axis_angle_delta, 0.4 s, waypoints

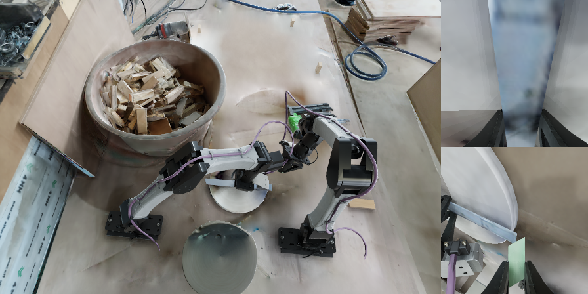R 239 -219 88, -37 42 -83, 6 -88 -47, 12. L 185 -59 35, -1 19 -98, -100 0 1, 26. Camera -159 4 937, 49 2 -87, 9 -100 2

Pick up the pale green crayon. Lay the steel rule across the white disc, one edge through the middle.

right position: -0.1 0.0 -0.1; rotation: 0.05 1.00 -0.05 0.4; gripper: 0.0
left position: -0.3 0.0 -0.1; rotation: 0.51 0.09 -0.86 0.4; gripper: 0.0
